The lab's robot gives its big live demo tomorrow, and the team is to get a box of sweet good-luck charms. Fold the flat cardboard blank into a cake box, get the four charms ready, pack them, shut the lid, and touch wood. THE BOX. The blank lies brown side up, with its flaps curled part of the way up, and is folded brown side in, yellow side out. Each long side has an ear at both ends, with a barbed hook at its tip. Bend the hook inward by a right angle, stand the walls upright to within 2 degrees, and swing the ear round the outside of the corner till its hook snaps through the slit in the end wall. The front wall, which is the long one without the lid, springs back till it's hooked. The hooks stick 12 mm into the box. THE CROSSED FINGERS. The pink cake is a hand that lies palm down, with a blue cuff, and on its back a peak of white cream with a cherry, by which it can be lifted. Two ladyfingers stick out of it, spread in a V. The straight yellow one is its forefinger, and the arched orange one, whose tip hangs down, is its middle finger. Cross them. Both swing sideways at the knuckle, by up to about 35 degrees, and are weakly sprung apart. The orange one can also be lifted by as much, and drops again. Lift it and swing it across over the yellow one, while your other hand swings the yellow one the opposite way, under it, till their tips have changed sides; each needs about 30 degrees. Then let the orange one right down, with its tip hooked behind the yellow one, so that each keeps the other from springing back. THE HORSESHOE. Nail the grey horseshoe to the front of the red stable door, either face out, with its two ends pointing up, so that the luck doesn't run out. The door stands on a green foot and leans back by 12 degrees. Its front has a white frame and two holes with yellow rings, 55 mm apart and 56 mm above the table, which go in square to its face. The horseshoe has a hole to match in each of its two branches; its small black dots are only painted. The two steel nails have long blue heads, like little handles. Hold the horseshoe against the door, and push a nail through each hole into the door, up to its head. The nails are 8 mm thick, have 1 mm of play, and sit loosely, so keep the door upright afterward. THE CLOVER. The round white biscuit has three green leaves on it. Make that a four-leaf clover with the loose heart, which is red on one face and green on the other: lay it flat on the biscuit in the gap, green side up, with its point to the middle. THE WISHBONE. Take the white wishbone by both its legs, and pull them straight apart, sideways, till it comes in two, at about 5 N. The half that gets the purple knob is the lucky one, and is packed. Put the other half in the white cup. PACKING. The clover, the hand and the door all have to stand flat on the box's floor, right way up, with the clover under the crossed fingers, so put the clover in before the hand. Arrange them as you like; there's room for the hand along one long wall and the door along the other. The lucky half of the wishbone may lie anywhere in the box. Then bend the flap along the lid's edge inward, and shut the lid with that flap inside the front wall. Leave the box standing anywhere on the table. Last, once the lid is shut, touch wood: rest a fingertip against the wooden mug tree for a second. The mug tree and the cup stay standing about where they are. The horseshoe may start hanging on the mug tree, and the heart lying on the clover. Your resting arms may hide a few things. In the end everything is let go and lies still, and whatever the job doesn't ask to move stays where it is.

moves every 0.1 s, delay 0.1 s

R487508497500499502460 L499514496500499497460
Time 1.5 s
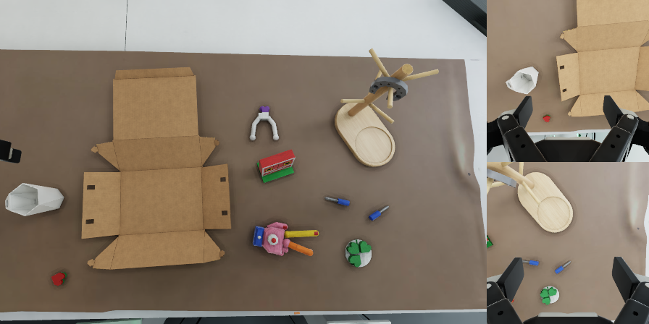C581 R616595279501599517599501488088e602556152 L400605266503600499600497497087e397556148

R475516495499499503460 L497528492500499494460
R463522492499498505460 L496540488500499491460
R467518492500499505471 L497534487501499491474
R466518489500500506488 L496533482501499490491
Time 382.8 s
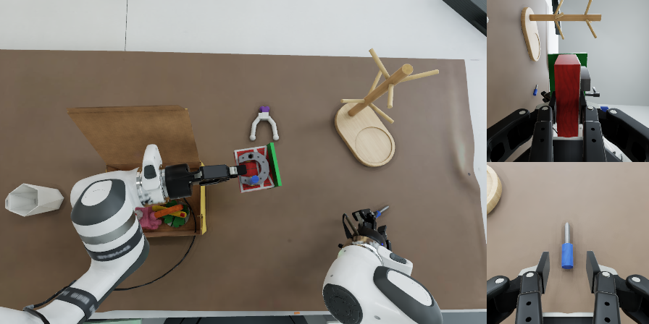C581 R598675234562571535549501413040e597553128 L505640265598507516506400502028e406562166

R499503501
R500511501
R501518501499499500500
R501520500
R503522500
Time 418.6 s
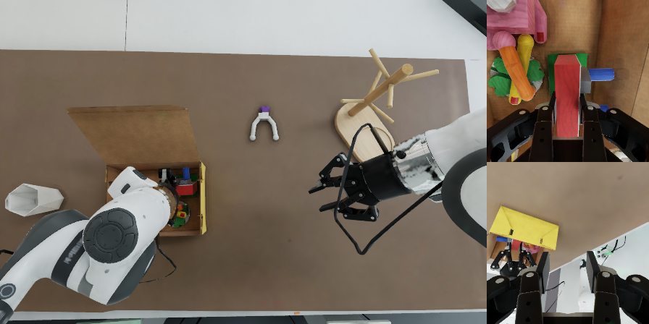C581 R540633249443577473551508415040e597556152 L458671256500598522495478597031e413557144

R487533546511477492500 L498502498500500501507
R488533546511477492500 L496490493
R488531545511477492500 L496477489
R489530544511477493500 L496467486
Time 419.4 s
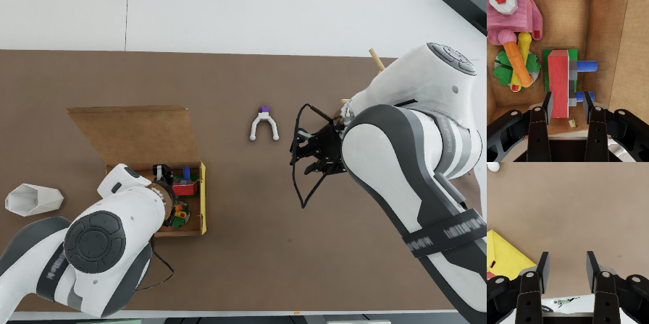C581 R536651269468591474585515449040e588566174 L459660256501597525495475597041e416557137

R488531543511478493500 L500472485509517502500
R488532543511478492500 L500478487511519502500
R488532543511478492500 L499482489512520502500
R487532543511478492500 L499485490513520502500
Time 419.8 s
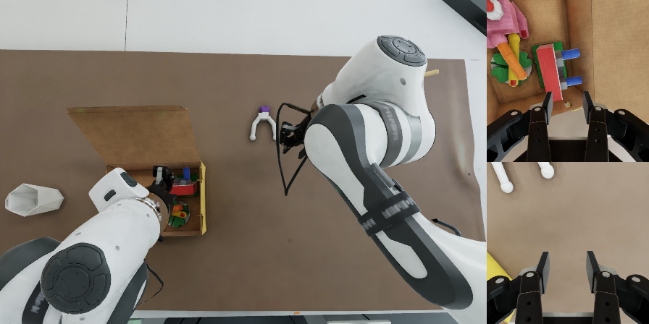C581 R534660279481596480595513472040e583572181 L461650257503594535511465593041e417558128

R487532543512478493500 L498485490513520502500
R488532542512478493500 L498485490513520501500
R488532542512478493500 L498485490513520501500
R488532541511478492500 L498485490513519501500
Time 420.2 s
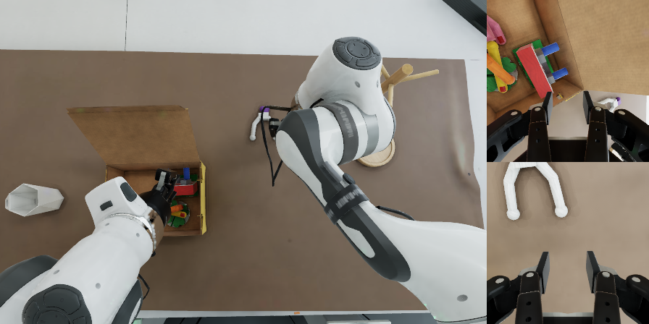C581 R532668290491599490600508495040e579578187 L463645258510588546530453583041e416558122

R488532541511478492500 L498485490513519502500
R489524531508484494500 L498485490513519502500
R491516521504491497500 L498485490513519502500
R495508513502496498500 L498485490512520502500
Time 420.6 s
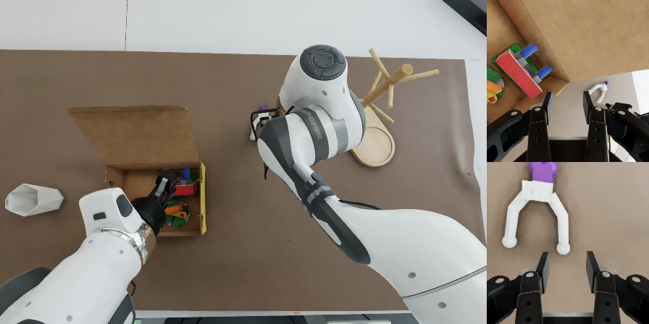C581 R530676299499600499599502515040e575584191 L466639259519581556546442568041e412558120

R497503510 L498486490512520502500
R498502508 L499487491512520501500
R498504507 L500488492512520501500
R498505506 L501490492512520501500
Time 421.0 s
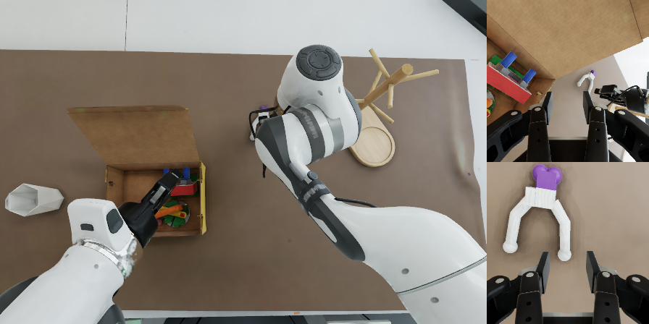C581 R529676300499600500599501517040e575585191 L467632260529572563558435548041e406557119

R498505506 L503492494512520501500
R498505506 L502500494507514501500
R498505506 L503503495506513501500
R498505506 L503503497506512501500
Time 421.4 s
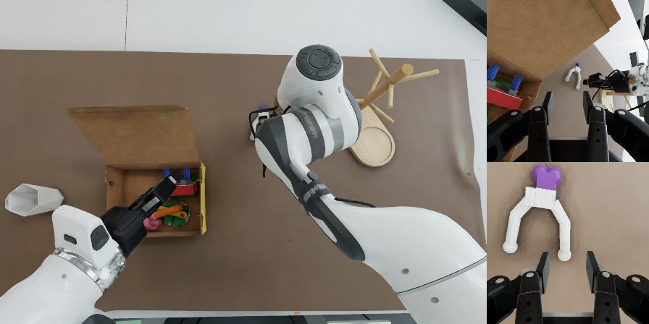C581 R529676300499600500599501517040e575585191 L468627260540564565566430528041e396556121

R498505506 L503502497506512501500
R498505506 L501505496504509501500
R498504505 L501506496503509501500
R498503503 L502504497504509501500
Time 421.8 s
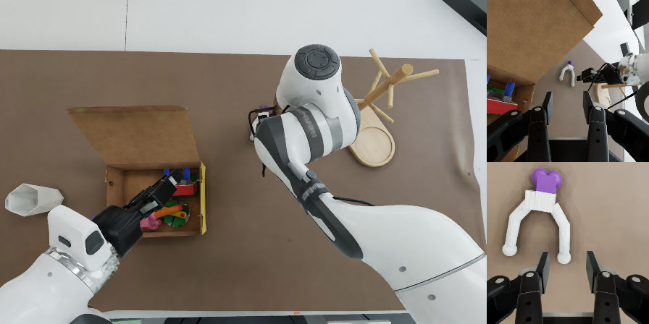C581 R529677301499600500598501518040e574586192 L469624260546560566569429516041e390556125

L502503497505510501500
L503501497505510500500
L503502496503508500500
L502503494501506499500
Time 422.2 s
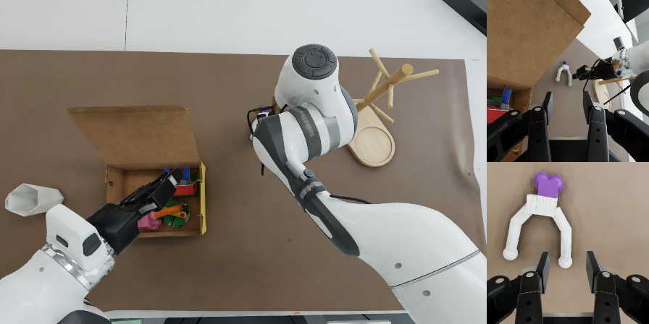C581 R528677302499600501598500518040e574587193 L469623261550556565571430506041e385556129

L501504493499504499500
L500504492
L499505492
L499505492
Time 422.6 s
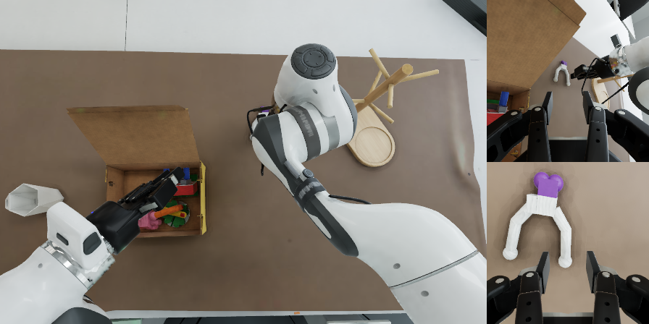C581 R528677302500600500598500518040e574587193 L470623262552556565571430504041e384556131

L499505492
L499505492
L499505492
L499505492
L499505492
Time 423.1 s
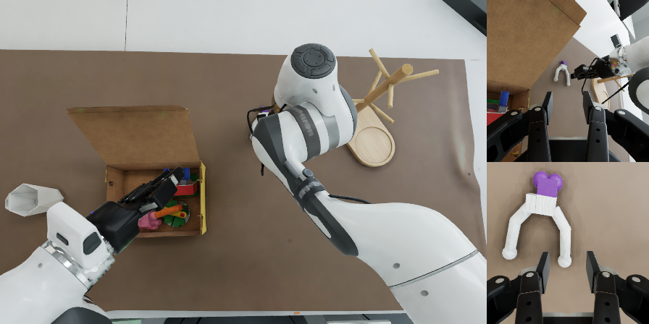C581 R529677301500600500598500518040e574587193 L470623262552556565571430504041e384556131

L499503493
L499502494
L499502494
L499502494
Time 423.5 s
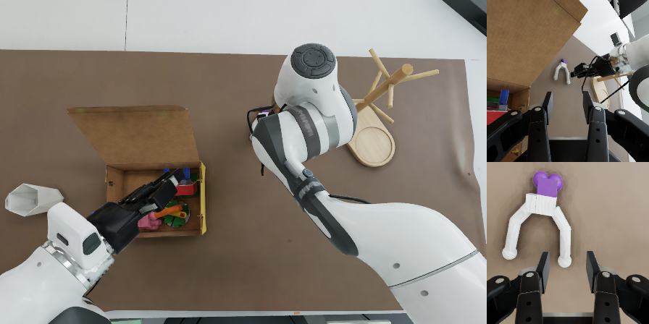C581 R529677301500600500598500518040e574587193 L470623261553556564571429504041e383556131

L499502494
L498502495
L498502495
L498503495
L498503495
L499503495
L499502495
L499502495
L499502495
L499502495
R500508500 L499502495
R499514499 L498502495
R499515500 L498502496
R499517500 L498502497
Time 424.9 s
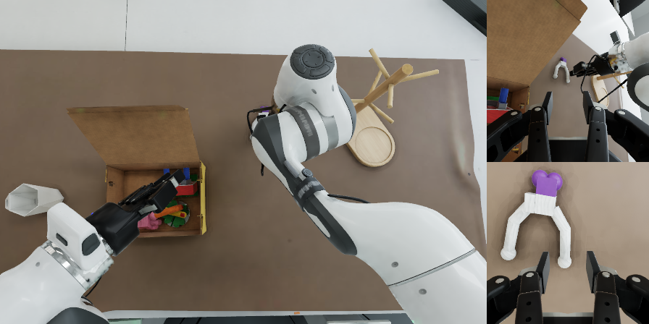C581 R529679301501600499598500518040e574588193 L470623260553556563570429503041e382556131

R498517501 L498502497
R498515502 L498502498
R498512501 L498502498
R499510501 L498502498
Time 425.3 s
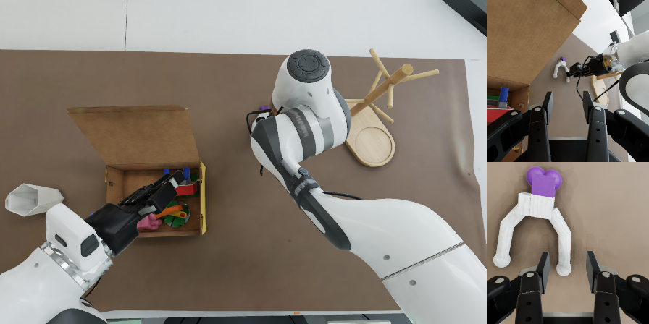C581 R529683301501600499598499518040e573589194 L470623260554556563570429503041e382556131

R499510500 L498503498
R499511500 L498503498
R499512500 L498502498
R499510499 L499502499
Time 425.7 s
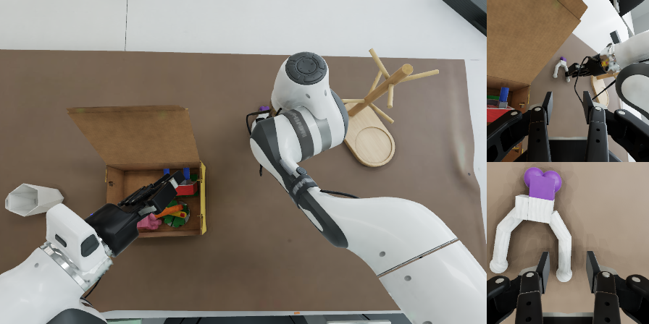C581 R529685302501600499598499518040e573590195 L470624260554556563570429503041e382556131

R499508499 L499502499
R499505499 L499502499
R499503499 L499502499
R499503499 L499502499
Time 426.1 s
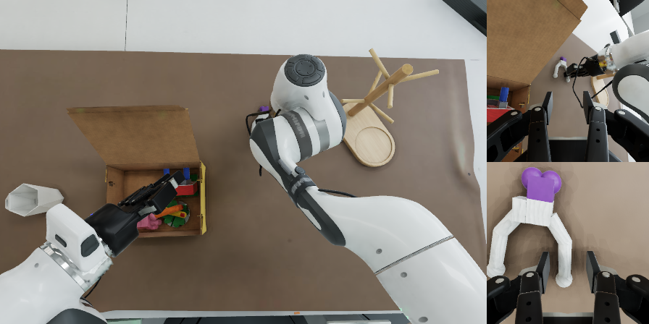C581 R529687302501600499598499518040e573591195 L470624260554556563570429503041e382556131

R499503499 L499502499
R499503499 L499501499
R500502498
R500501497
R501498497
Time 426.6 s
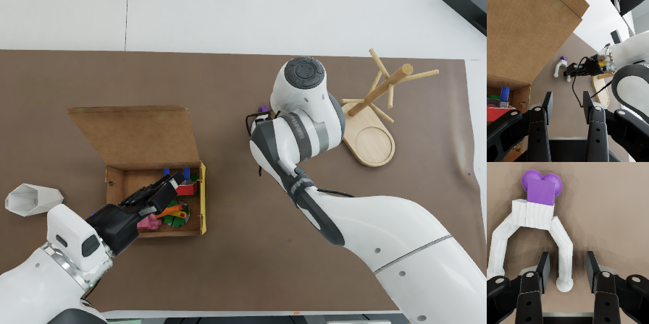C581 R528688302500600500598500518040e573591195 L470624260554556563571429503041e382556131

R500497497
R500496497
R500496497
R501496497
R501496497
R501496497
R501496497
R501496497
R501496497
R501496497
R501497497
R501498497
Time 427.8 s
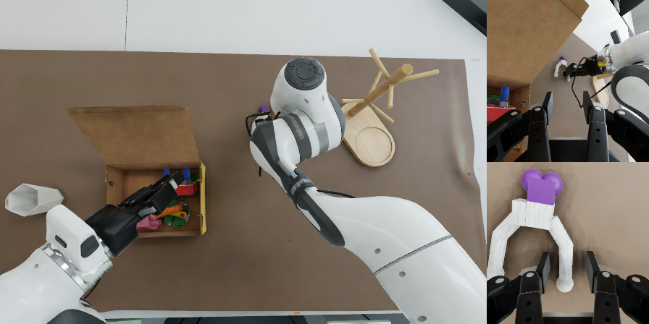C581 R528688302500600500598500518040e573591195 L470624260554556563570429503041e382556130

R500499498
hold
hold
R500500500500500500460
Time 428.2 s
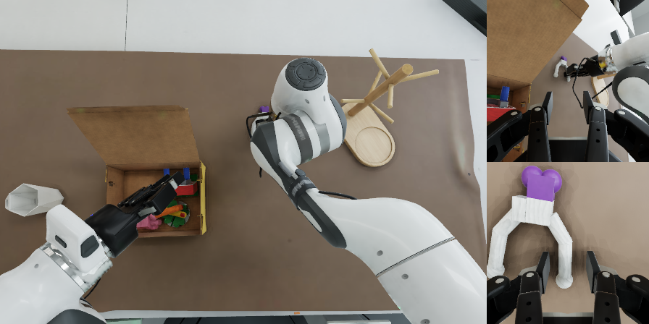C581 R529687301500600500598500518040e573590194 L470624260554556563570429503041e382556130

R500500500500500500460
R500500500500500500460
R500500500500500500477
R500500500500500500488
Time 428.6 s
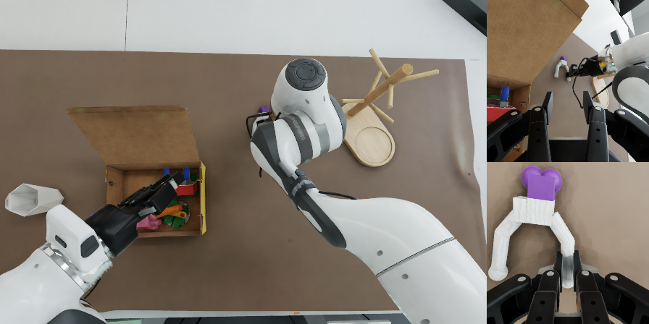C581 R528687301500600500598500518012e573590194 L470624260554556563570429503041e382556130

R500500500500500500488
R500500500500500500488
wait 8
R500485499
R499470499
R499470498499500501490
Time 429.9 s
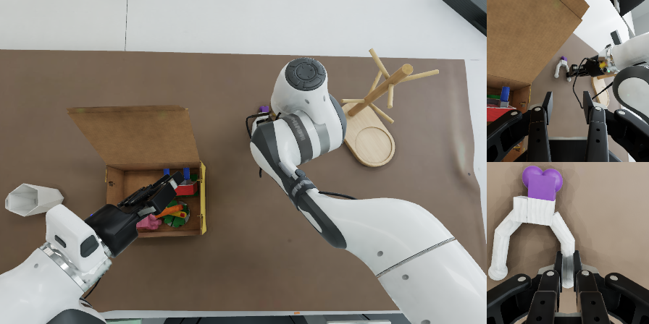C581 R528686302500600501598500518012e573589194 L469624260554556563570429503041e382556130

R492466490498500504490
R484466484498500508490
R483473483497500509490
R477475476496500512490
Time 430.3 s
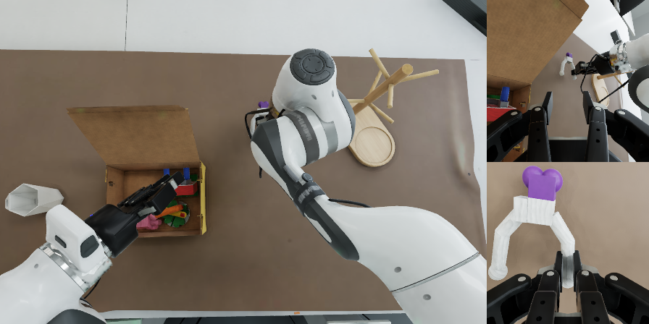C581 R526676300497600502598502519012e574585191 L469624260554556563571429503041e382556130

R473476472496500515490
R468476469496500517490
R477482476497499514490
R477481476498498514490
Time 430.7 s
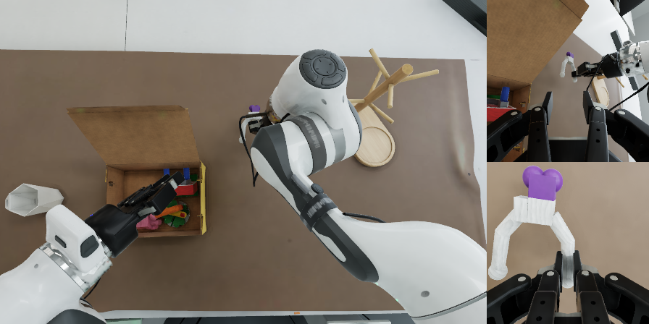C581 R518669294487599500597513518012e576580187 L469624260554556563571429503041e382556130

R475479475498498516490
R470476472498498518490
R478481478498499514490
R478479478498499515490
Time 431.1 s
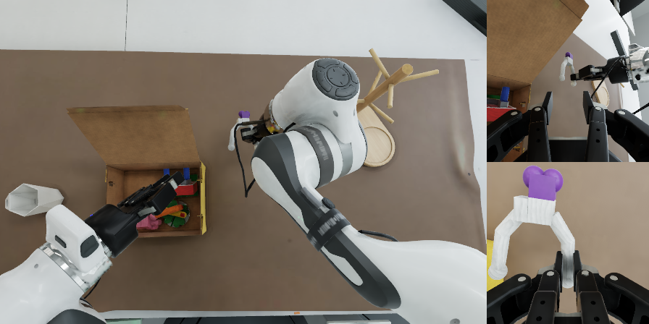C581 R510663287475597500595525519012e579574182 L469624260554556563571429503041e382556130

R475478477498499516490
R470475474498498518490
R478480481499498514490
R478478480499499514490
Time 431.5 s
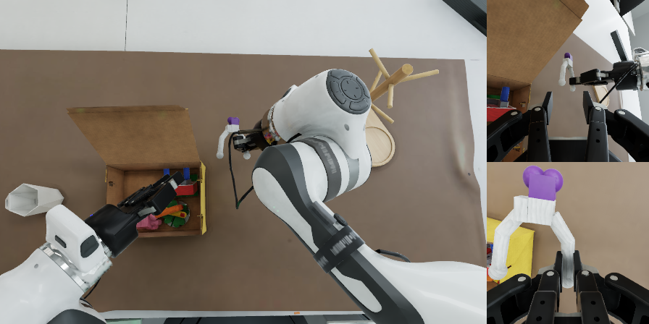C581 R503657280463593498591537519012e581570178 L469624260554556563571429503041e382556130

R475476479499499516490
R473475477498499517490
R479479482499499514490
R482480484499499513490
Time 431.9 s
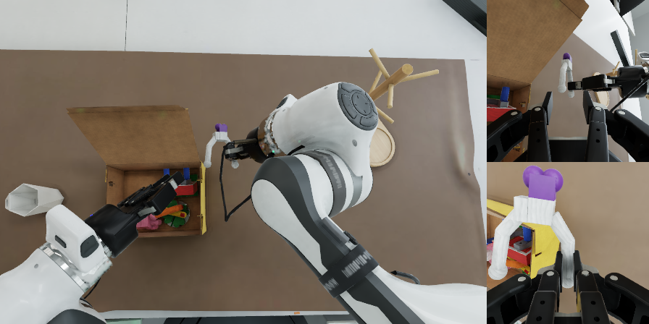C581 R495651274452588497586547519012e582567173 L469624260554556563571429503041e382556130

R484482487499499513490
R485483489499499512490
R487485491499499511490
R488486493500500510490
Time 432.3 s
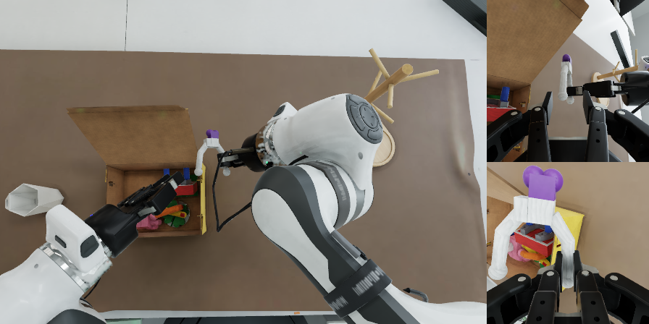C581 R490647269445584496582554520012e583565170 L469624260554556563571429503041e382556130

R490487495500500509490
R491488496500500508490
R492488496499500508490
R492487497499499508490
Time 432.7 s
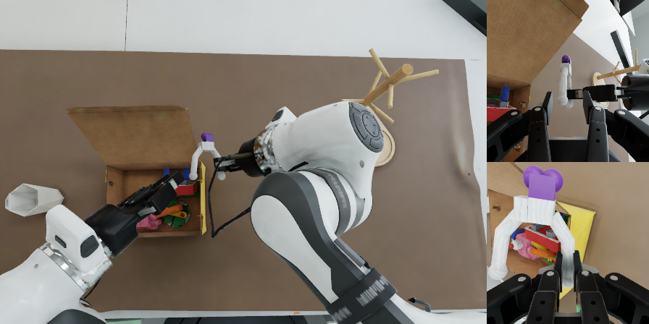C581 R488646267442581496579558519012e583564169 L469624260554556563571429503041e382556130

R492487497500499509490
R493489499500500508490
R495491501500500507490
R497492502500500505490
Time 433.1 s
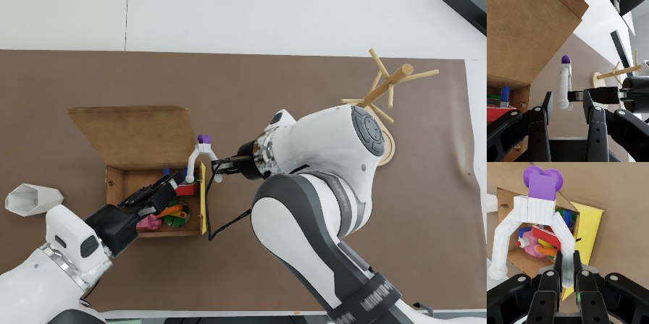C581 R486644265439580496578560520012e584563168 L469624260554556563571429503041e382556130

R497492503500500505490
R497492503500500505490
R497492503500500505490
R497493503500500505490
R498493503500500505490
R498494503499500505490
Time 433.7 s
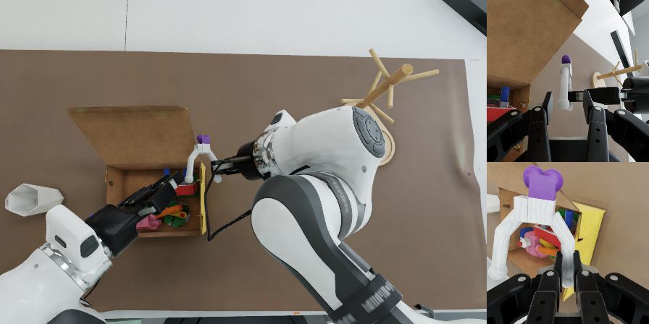C581 R486644265439579496577561520012e584563167 L469624260554556563571429503041e382556130

R498494502499500504490
R498495502499499504490
R498495501500499504490
R498495501500499504490
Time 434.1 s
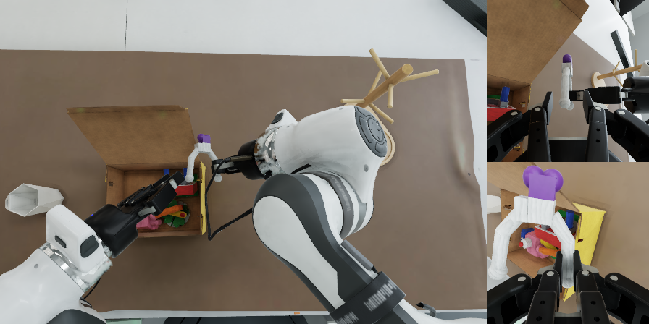C581 R486643266438579496577561520012e584563167 L469624260554556563571429503041e382556130

R498495501499500504490
R498495501499500503490
R498495501499500503490
R498495501499500503490
R498495501499500503490
R498495501499500503490
R498495501499500503490
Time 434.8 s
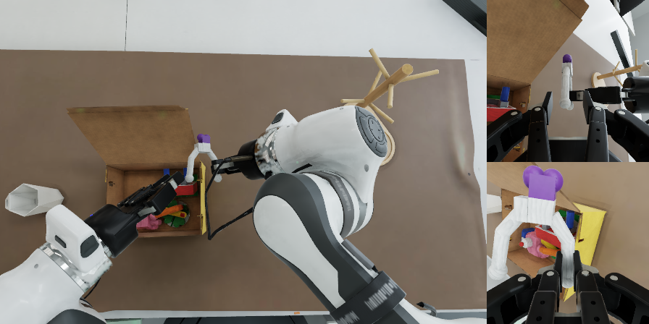C581 R486643266438578496576562519012e584563167 L469624260554556563571429503041e382556130

R499496501
R499497501
R499498500
R499498500
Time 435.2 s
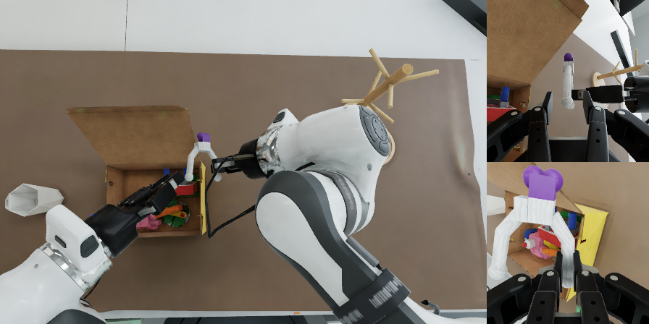C581 R486643266436577496575563519012e584563167 L469624260554556563571429503041e382556130

R499498500
R499498500
R499498500
R499499500 L506505505500499500500
L511510509501498500500
L513511509
L515513512
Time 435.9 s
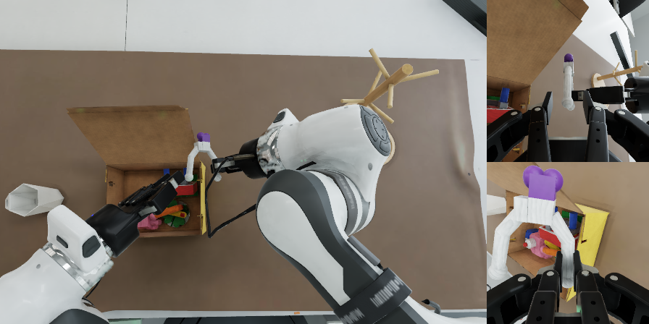C581 R486642266436577496575563519012e584563167 L470624260553556564571429503041e382556132

L514512514
L512509516
L510505515
L510503514
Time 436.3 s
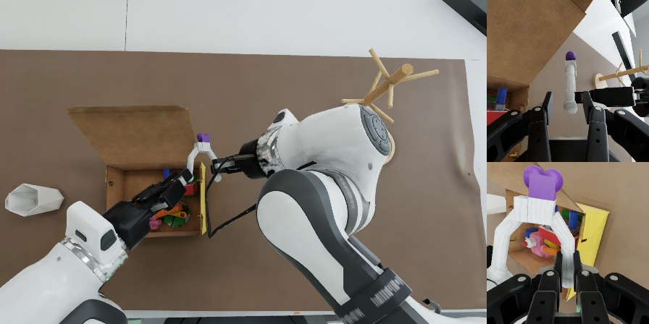C581 R486642266436577496575563519012e584563167 L473628262552556564571429504041e383556138

L509503513
L509503513
L510504513
L510504513
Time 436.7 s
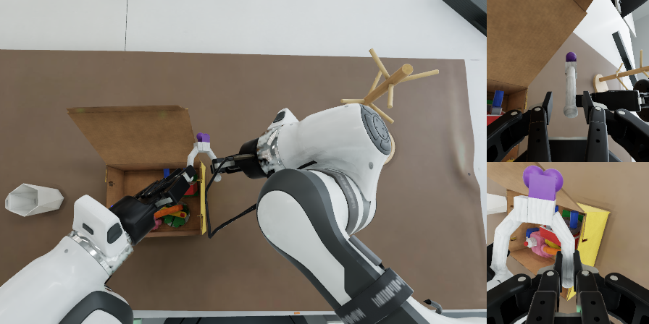C581 R486642266436577496575564519012e584563167 L474630264553556564570429504041e383556142

L508502511
L506501510
L505499508
L504499508
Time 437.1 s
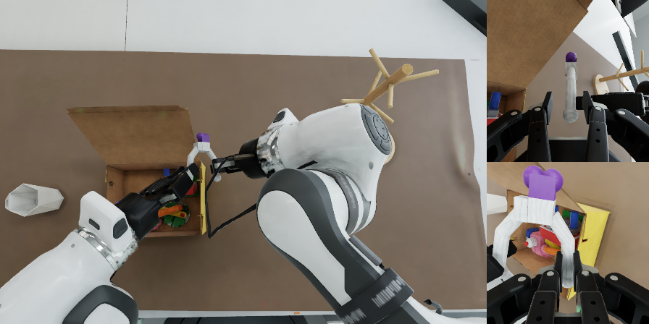C581 R486642266436577496575564519012e584563167 L475631265553556564570429504041e384557144

L504499507
L504499507
L504499507
L504499507
L504499507
L504499507
L504499507
L504499506
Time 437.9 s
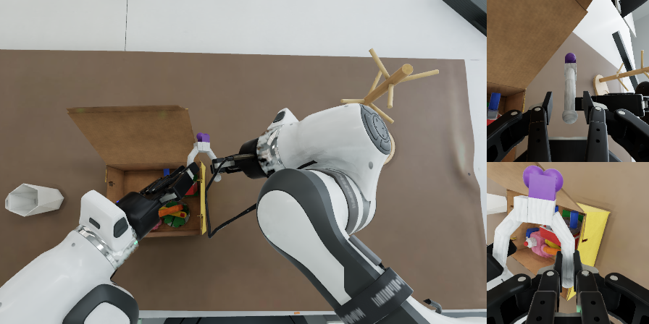C581 R486642266436577496575564519012e584563168 L476631266553556564570429504041e384557145

L503500504
L502500502
hold
hold
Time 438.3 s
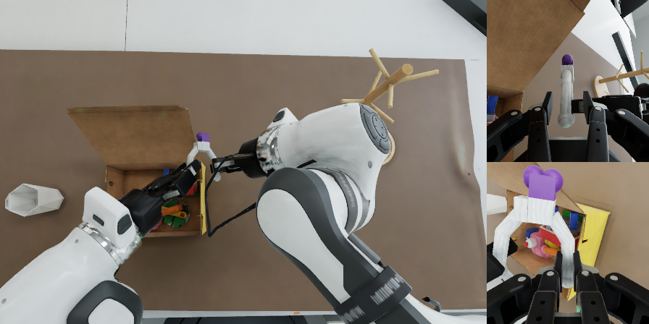C581 R486642266436577496575564519012e584563168 L477631267552556564571429503041e386557146

L499500500499500500460
L499500500499500500460
L499500500500500500460
L499500500500500500478
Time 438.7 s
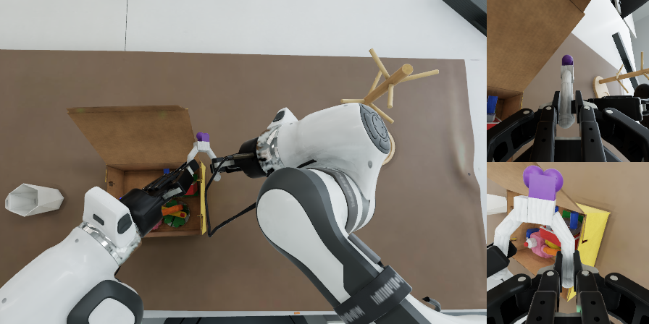C581 R486642266436577496575564519012e584563168 L477631267552556565571429504018e386557146

L499500500499500500485
L499500500499500500485
L499500500499500500485
hold
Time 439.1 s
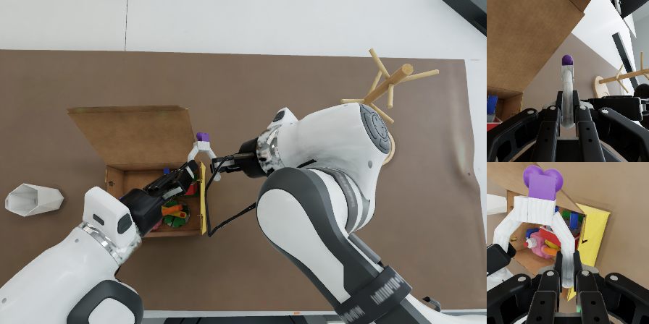C581 R486642266436577496575564519012e584563168 L477630267552556565571429504015e386556146

hold
hold
hold
hold
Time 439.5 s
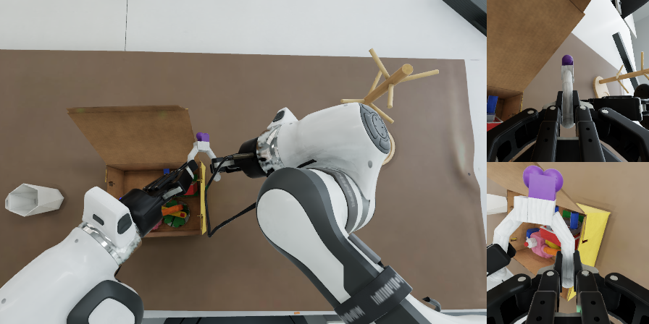C581 R485642266436577496575564519012e584563168 L476630267552556564571429504014e386556145

hold
hold
hold
R504504500 L495497499
R509507500 L491493499
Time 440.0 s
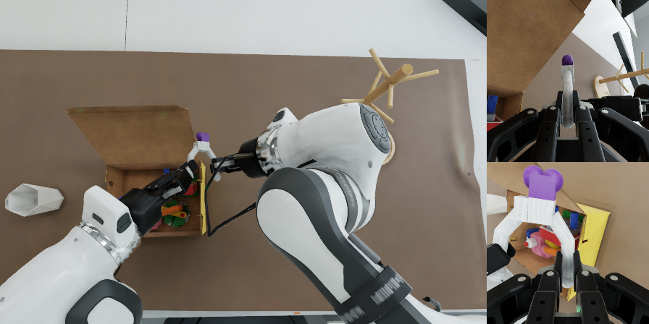C581 R485642266436577495575564519012e584563168 L476630267552556564571429504014e386556145

R513510501 L487490499
R516513502 L486489499
R519515502 L488488498
R519514503 L490489498
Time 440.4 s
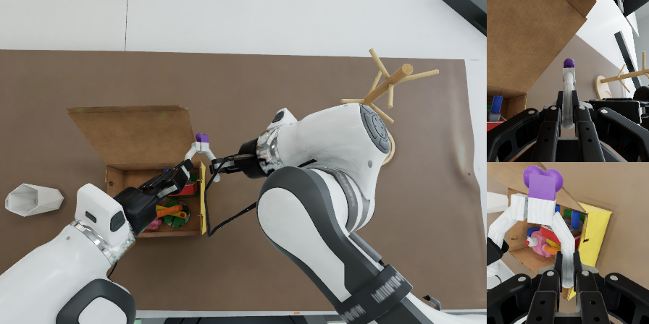C581 R486643266435576495574564520012e584563168 L474629267552557564571430505013e387556142

R516512502 L491490496
R512509499 L493489493
R510509498 L494487492
R511509498 L494486491
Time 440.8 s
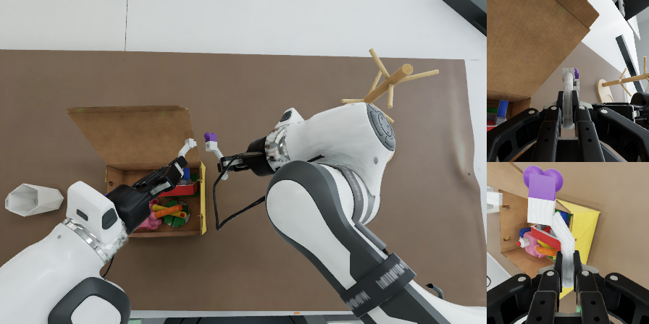C581 R490646267436577495575564519012e585564169 L471628269550557565572431505013e387556140

R509507498 L495487490
R508505498 L497488490
R506503498 L499490490
R505503498 L500491490
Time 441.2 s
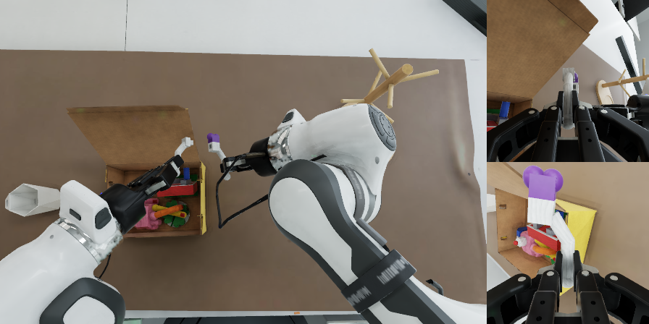C581 R491647267436577494575564519012e585564169 L470627269550557565572431506013e387556139

R505503498 L500492490
R505503498 L500492490
R505503498 L499492490
R505502498 L499492490
R505502498 L499492490
R504500499 L500492490
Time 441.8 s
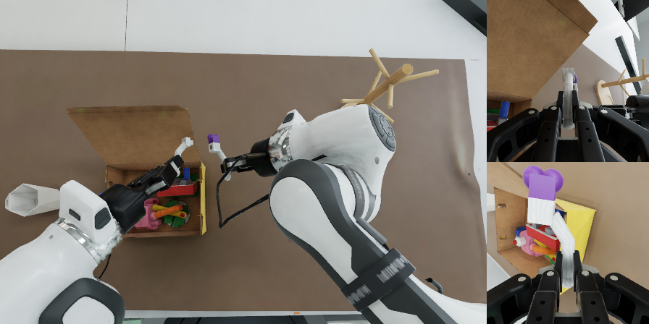C581 R491648267436576494574564519012e585564169 L470627269550557565572431506013e387556139

R503499499 L500492490
R503498499 L499493490
R503498499 L499495491
R503498499 L499497491
